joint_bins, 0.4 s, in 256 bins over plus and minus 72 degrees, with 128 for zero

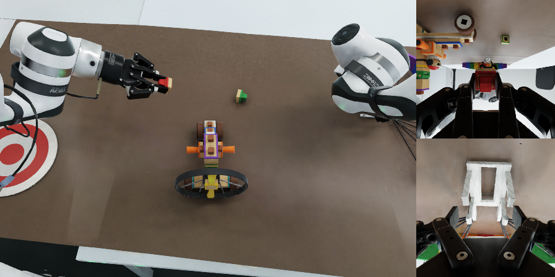R joints -6 28 15 -104 -48 113 -51, 615 -460 25, -5 -60 -80, 100 -5 -2, 75. L joints -20 0 10 -130 -72 116 -57, 528 186 176, 10 -87 -49, 99 11 1, 31. Camera -7 8 859, 49 6 -87, 10 -99 -1

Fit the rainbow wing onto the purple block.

128 128 128 129 129 127 128 207 128 128 128 128 128 128 128 2
